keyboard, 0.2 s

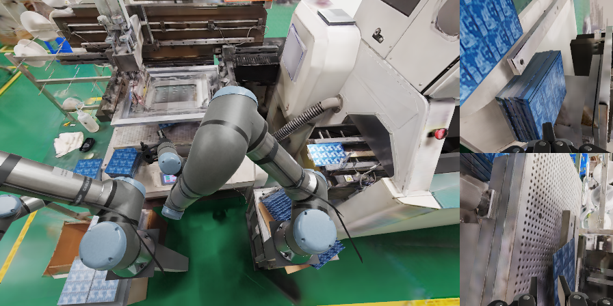R -320 731 575, -37 49 79, -20 -87 44, 24. L -708 839 397, 46 44 77, 22 -90 38, 0. Camera 998, 2 83 56, 100 -2 0

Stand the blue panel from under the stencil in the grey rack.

-
